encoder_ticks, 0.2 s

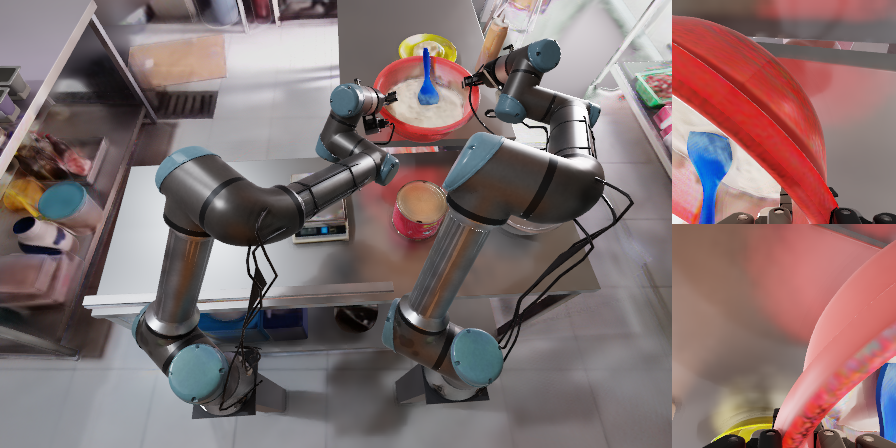R joints 60 -59 79 -138 -60 -37, 812 -459 239, 60 24 -76, -28 96 8, 18. L joints 46 -53 79 -165 -81 -40, 748 -179 240, 64 -41 -65, 15 90 -42, 23. Camera -113 -4 1056, 48 -1 -88, -5 -100 -2
2730,1377,2950,477,1366,1631,18,2571,1442,2949,169,1122,1592,23

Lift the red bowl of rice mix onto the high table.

2717,1405,2901,500,1370,1618,0,2567,1475,2891,193,1127,1589,0
